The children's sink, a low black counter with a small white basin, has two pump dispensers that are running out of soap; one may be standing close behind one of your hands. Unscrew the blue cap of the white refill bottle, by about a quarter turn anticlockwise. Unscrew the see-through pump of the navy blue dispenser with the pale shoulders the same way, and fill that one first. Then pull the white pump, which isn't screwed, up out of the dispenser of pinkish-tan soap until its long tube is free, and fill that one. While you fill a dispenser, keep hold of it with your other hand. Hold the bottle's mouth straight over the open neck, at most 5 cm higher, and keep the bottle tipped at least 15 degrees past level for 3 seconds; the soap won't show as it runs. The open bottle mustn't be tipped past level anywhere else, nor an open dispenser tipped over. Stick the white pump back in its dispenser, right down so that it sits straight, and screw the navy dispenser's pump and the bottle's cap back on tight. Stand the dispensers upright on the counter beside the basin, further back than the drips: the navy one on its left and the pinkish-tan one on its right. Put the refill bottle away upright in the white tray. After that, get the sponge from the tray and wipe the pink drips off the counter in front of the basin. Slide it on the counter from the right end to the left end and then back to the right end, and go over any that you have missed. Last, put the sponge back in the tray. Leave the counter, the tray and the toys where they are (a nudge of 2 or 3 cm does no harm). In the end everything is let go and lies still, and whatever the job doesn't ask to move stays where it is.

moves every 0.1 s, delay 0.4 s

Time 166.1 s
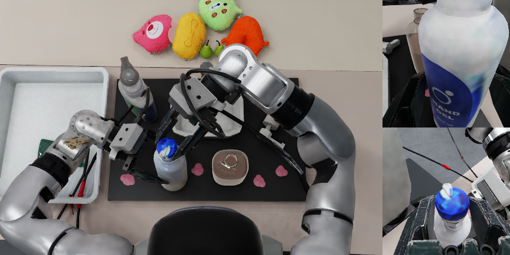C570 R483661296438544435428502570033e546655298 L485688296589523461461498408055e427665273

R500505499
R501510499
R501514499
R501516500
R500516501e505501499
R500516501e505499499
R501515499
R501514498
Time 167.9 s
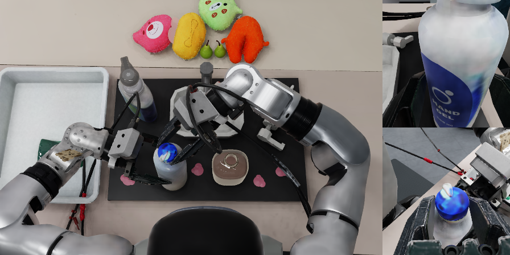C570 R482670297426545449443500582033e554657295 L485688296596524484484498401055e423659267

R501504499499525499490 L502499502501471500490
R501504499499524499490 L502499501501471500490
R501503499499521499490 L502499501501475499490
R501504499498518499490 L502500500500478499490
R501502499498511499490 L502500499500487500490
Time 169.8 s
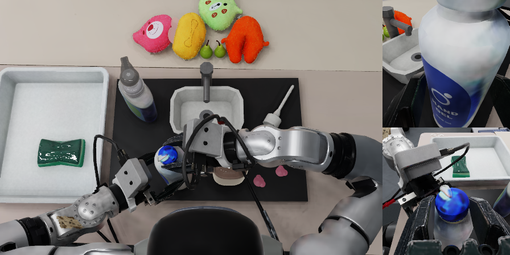C570 R481669297411545501501501600033e564659288 L487688298581525553555499416054e419651255

R501502501
R501502501499501500533
R501502502499501500533
R501502501499501499523 L502501497
R501502501499501500505 L502501497
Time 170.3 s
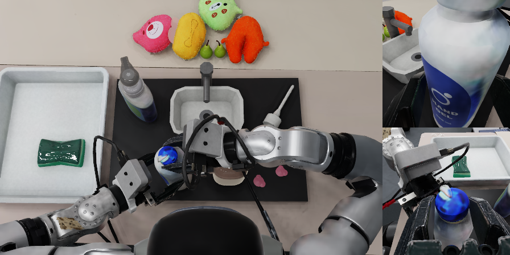C570 R481669297411545500501501600033e564659288 L487688298581524553555499417054e419651255

R513496501499500498500 L501501497
R526490501500499498500 L501500497
R531492506501492484500 L501500497
R527498509501484472500 L501501497
R529511521503480463500 L499487500
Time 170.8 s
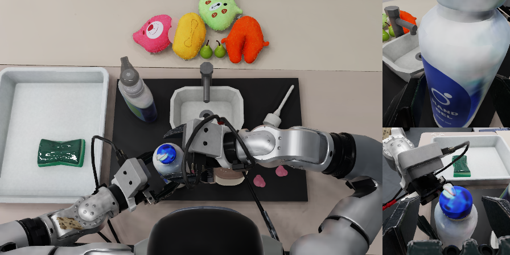C570 R482669297411546500501501600064e564656289 L486688299579525555557500418054e419651255

R536524528503481460500 L497473503
R540531533508478462500 L485463520500506499490
R541532533512474464500 L476461534501511496490
R542535531515469469500 L459468546501507497490
R543536529517466472500 L450474547500501497490
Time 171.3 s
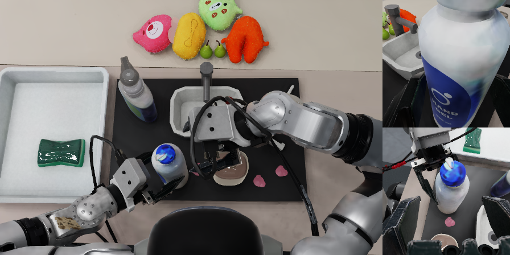C570 R495668300437576484474500597064e563644290 L484686299579528555557501418054e419648255

R550539529518466478500 L442481545500490499490
R556543530517466482500e511508495 L438483544501481499490
R558542530513474487500e514509493 L436487541501475500490
R556539530509481491500 L434487542503472500490
R543530524505490495500 L433493541503471500490
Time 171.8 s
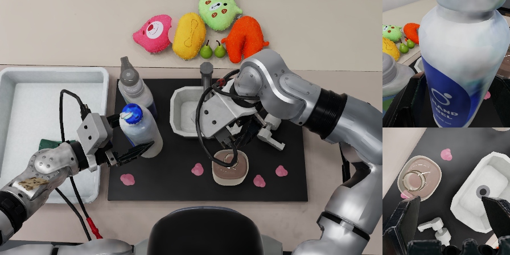C570 R512681313484598485433500574064e558641293 L468675315583525550552497415054e420640256

R533522519504495497500 L433499542503470500490
R519511511502498499500 L440515537503473501490
R510506505e499494500 L446526533503476501490
R504502501e498491500 L462531522502484502490
R502502499 L474529513503490503490
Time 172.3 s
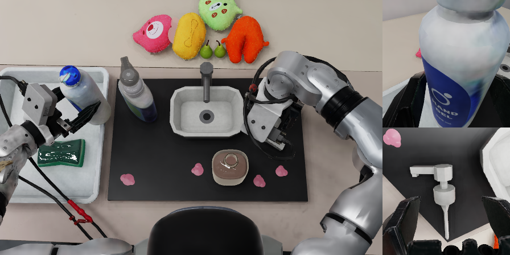C570 R532696324499600496416501554064e561644291 L441675332557527578581496442054e420643257

R502504498 L486519506503496504490
R501502499 L491512504504498503490
L493505502502499502490
L495504501
L496504500498499502528
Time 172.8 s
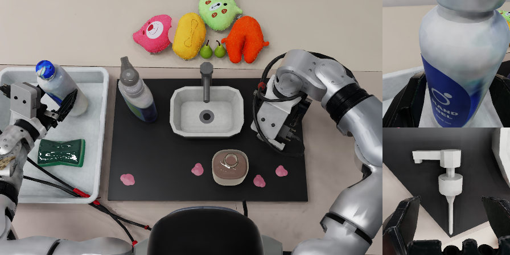C570 R534697325500600497415501552064e561644291 L429691340539526588592496461054e421656262

L496504500498499501528
Re498494500 L497500500500499501520
Re498494500 L497496502
R502501500 L497495502
R501502499 L497494502
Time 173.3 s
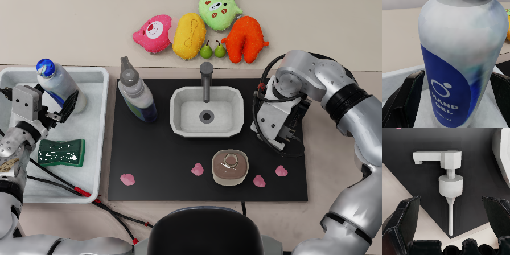C570 R534697325500600497415501552064e561643291 L428693341538526589592498462078e421659263

L498494502
L498494502
L498494502
L498494502
L498494502
